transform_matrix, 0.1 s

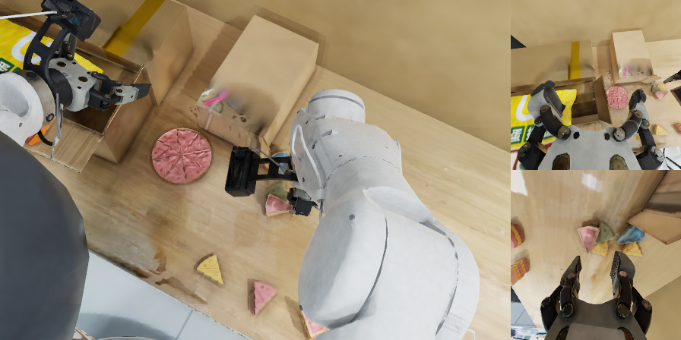R 472 -58 45, -4 13 -99, 94 35 1, 55. L 465 253 215, 82 -10 -56, -12 -99 0, 120. Camera 154 -152 965, 33 18 -93, 48 -88 0
right matrix: -0.347 0.937 -0.039 0.472 0.929 0.349 0.125 -0.058 0.131 0.007 -0.991 0.045; gripper: 0.055
left matrix: 0.553 -0.118 0.824 0.465 -0.064 -0.993 -0.099 0.253 0.830 0.002 -0.557 0.215; gripper: 0.120

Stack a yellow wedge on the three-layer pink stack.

right matrix: -0.336 0.940 -0.062 0.472 0.923 0.341 0.177 -0.058 0.187 0.002 -0.982 0.037
